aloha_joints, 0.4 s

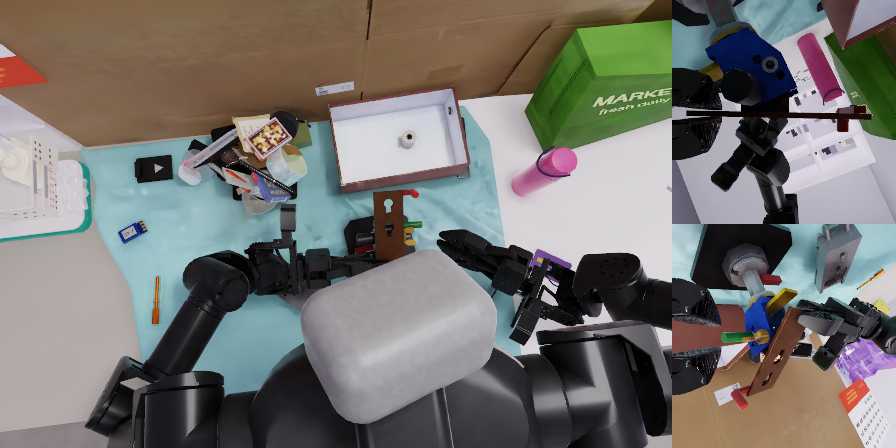R joints 3 -91 63 -121 32 -15 -40, 234 -181 159, 55 80 -24, 48 -8 87, 21. L joints 6 35 -29 -111 67 47 -40, 201 -68 156, -6 -100 -1, -42 1 91, 5. Camera 139 44 1116, 16 -2 -99, -12 -99 0
[0.106, 0.608, -0.502, -1.941, 1.178, 0.814, -0.698, 0.05, 0.052, -1.596, 1.105, -2.108, 0.552, -0.264, -0.694, 0.23]

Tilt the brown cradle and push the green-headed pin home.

[0.435, 0.527, -0.437, -2.076, 1.126, 0.527, -0.505, 0.00, 0.055, -1.598, 1.108, -2.106, 0.552, -0.265, -0.698, 0.24]
